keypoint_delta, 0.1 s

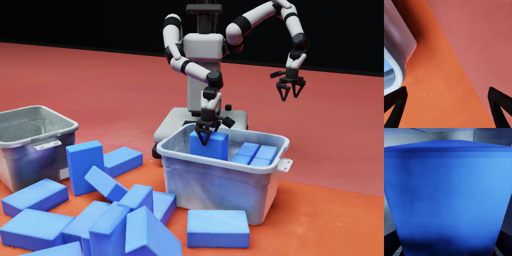R 65 576 1433, 0 100 0, -42 0 -91, 67. L 451 459 1677, 0 100 0, 76 0 65, 89. Base. Camera 875, 0 34 94, 100 0 0

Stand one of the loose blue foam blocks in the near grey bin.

R498519500484499464518499539 L500500500497500497503500503 B500500500
